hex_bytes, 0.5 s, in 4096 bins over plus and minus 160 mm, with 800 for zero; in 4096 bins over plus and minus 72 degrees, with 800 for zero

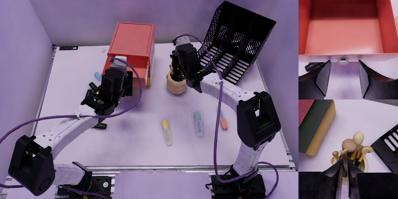R 98 765 662, -22 44 87, 97 -2 25, 6. L -126 744 547, 12 41 91, 99 1 -14, 50. Camera 942, -2 85 53, 100 3 0

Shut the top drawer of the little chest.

6207F984F8027D67F2FFF9447C3BAE8197EB802656
